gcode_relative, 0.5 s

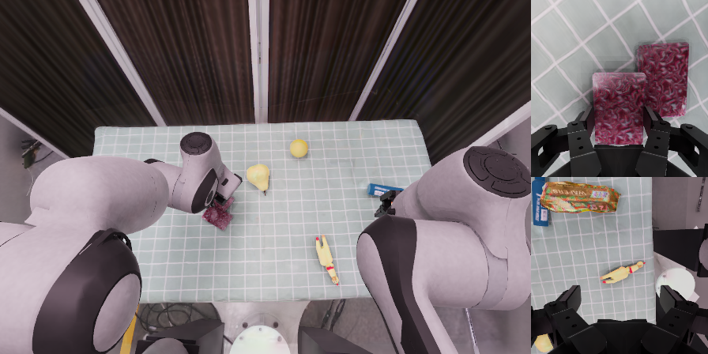R 330 -241 299, -2 0 -100, -100 -1 2, 85. L 484 174 28, -3 1 -100, -87 49 3, 52. Camera 193 -7 902, 39 3 -92, 7 -100 0

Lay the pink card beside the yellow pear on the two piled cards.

T2 G91 G1 X-29.2 Y2.0 Z-4.5 A-0.1 B0.0 C0.1 S40.3
